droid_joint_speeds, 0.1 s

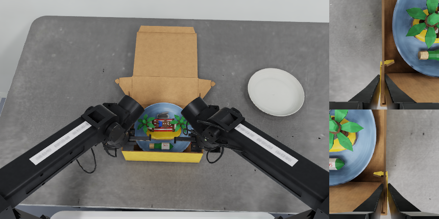R joints 40 92 71 -59 6 40, 257 -115 96, 17 2 -98, -3 -100 -3, 5. L joints -38 93 72 -59 -6 -36, 262 117 95, 17 -2 -99, -3 -100 1, 5. Camera -1 -2 848, 45 0 -89, 0 -100 0

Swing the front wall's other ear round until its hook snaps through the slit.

[0.09, 0.03, 0.04, -0.02, 0.02, 0.14, 1.00, 0.00, 0.00, 0.00, 0.00, 0.00, 0.00, 1.00]
